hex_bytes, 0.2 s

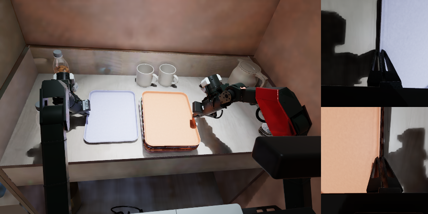R 240 629 592, -30 89 34, 95 28 10, 2. L -227 703 607, 20 89 42, 95 -28 15, 1. Camera 719, 10 71 70, 99 -14 0

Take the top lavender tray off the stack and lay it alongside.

800800800800800800FFF80280080680280C7FBD29
